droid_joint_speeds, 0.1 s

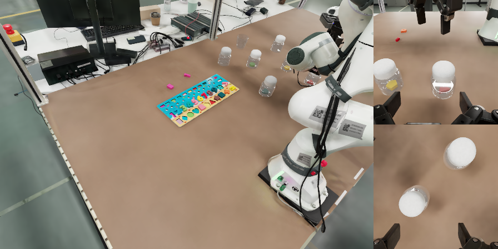R joints 25 -8 22 -142 6 134 -1, 306 -190 191, -3 0 -100, 69 -72 -1, 87. L joints -64 16 8 -134 -131 143 153, 296 -28 147, 5 -87 -50, -100 -6 0, 88. Camera -45 1146 775, 48 -46 -75, -62 -78 8

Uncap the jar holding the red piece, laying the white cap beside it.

[0.03, 0.08, 0.06, 0.01, -0.08, 0.08, 0.11, 0.01, -0.08, 0.18, -0.03, 0.17, -0.16, 0.04, 0.07, 0.00]
